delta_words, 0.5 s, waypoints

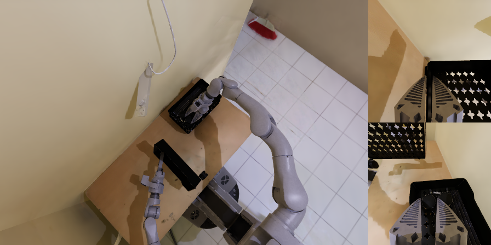R 30 1215 309, -45 82 -36, -64 -1 77, 48. L -149 1243 75, 12 27 96, 23 -94 24, 18. Camera 1366, -1 97 23, 100 1 0

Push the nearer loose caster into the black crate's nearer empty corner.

R right 1 down 3 near 1 tipaway 0 close 28 L up 1 tipaway 0 close 18
